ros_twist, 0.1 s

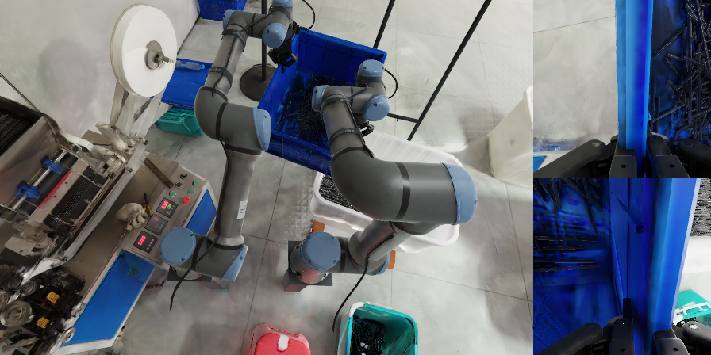R 453 -382 877, -15 -8 -99, -37 -92 13, 11. L 794 -102 909, 3 -7 -100, -37 -93 5, 5. Camera -197 -46 1778, 46 0 -89, 3 -100 2

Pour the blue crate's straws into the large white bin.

right_twist: {linear: {x: 0.009, y: -0.053, z: -0.020}, angular: {x: -0.03, y: -0.14, z: -0.01}}
right_gripper: {position: 0.000}
left_twist: {linear: {x: 0.003, y: -0.049, z: 0.004}, angular: {x: -0.09, y: -0.11, z: 0.00}}
left_gripper: {position: 0.000}
